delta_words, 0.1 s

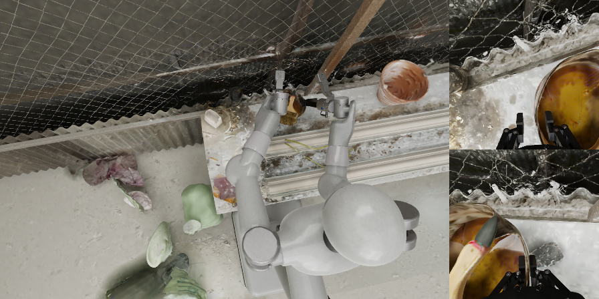R 405 1221 606, -37 78 51, 92 23 33, 5. L 250 1206 584, 6 90 44, 100 -3 -7, 28. Camera 1357, 1 96 27, 100 -1 0

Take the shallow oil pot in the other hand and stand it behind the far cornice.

R right 1 tipaway 0 close 5 L left 2 up 30 near 14 tipaway 0 open 1
